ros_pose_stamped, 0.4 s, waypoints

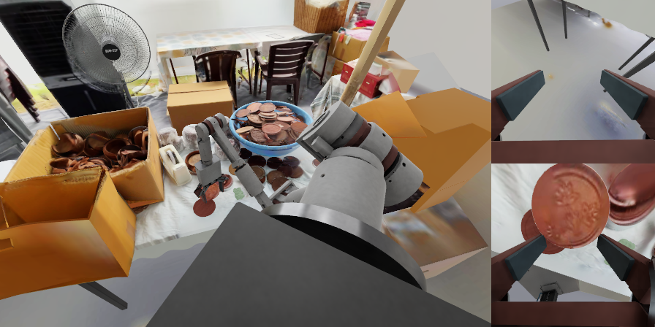R 449 -440 37, -1 0 -100, -32 -95 0, 75. L 646 397 -81, 75 0 -66, 2 -100 2, 78. Base. Head -60 44. Camera 81 -52 727, 35 -62 -70, -87 -50 0
right_pose: {position: {x: 0.4492, y: -0.4403, z: 0.0373}, orientation: {x: 0.987, y: -0.161, z: -0.006, w: 0.001}}
right_gripper: {position: 0.0748}
left_pose: {position: {x: 0.6461, y: 0.3973, z: -0.0814}, orientation: {x: 0.911, y: 0.012, z: 0.412, w: 0.006}}
left_gripper: {position: 0.0782}
base: {forward: 0.0000, left: 0.0000, turn_left: 0.000}
head: {pan: -1.047, tilt: 0.768}

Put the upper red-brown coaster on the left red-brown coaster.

right_pose: {position: {x: 0.4424, y: -0.4096, z: 0.0288}, orientation: {x: 0.987, y: -0.161, z: -0.006, w: 0.001}}
right_gripper: {position: 0.0594}
left_pose: {position: {x: 0.6461, y: 0.3972, z: -0.0816}, orientation: {x: 0.911, y: 0.013, z: 0.412, w: 0.006}}
base: {forward: -0.0002, left: 0.0002, turn_left: -0.001}
head: {pan: -1.043, tilt: 0.768}
